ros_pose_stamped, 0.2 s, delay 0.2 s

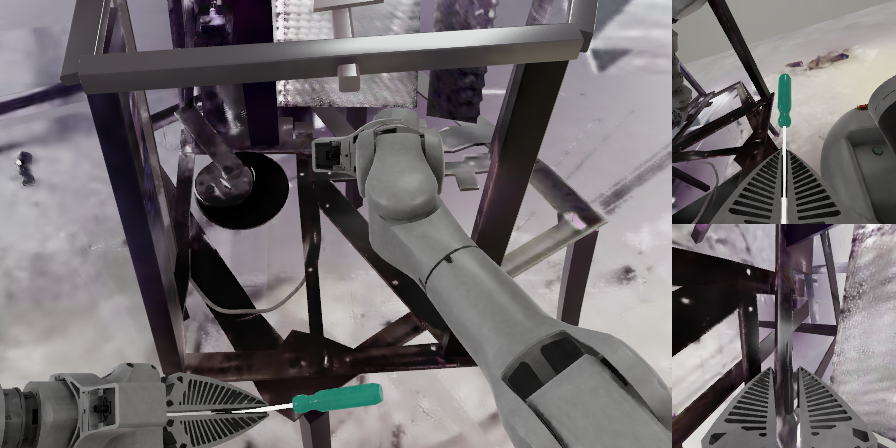R 779 -72 578, 69 -5 -73, 73 2 69, 30. L 371 99 622, 24 -79 -57, -96 -8 -28, 4. Camera 52 17 1448, 56 -1 -83, -2 -100 0
right_pose: {position: {x: 0.7785, y: -0.0719, z: 0.5784}, orientation: {x: 0.657, y: 0.657, z: 0.240, w: 0.282}}
right_gripper: {position: 0.0300}
left_pose: {position: {x: 0.3711, y: 0.0995, z: 0.6216}, orientation: {x: 0.607, y: -0.643, z: 0.416, w: 0.209}}
left_gripper: {position: 0.0037}

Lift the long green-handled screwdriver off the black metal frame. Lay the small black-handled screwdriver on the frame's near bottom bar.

right_pose: {position: {x: 0.7711, y: -0.0688, z: 0.5793}, orientation: {x: 0.659, y: 0.655, z: 0.243, w: 0.277}}
right_gripper: {position: 0.0162}
left_pose: {position: {x: 0.3694, y: 0.1526, z: 0.6120}, orientation: {x: 0.608, y: -0.645, z: 0.414, w: 0.207}}
left_gripper: {position: 0.0000}
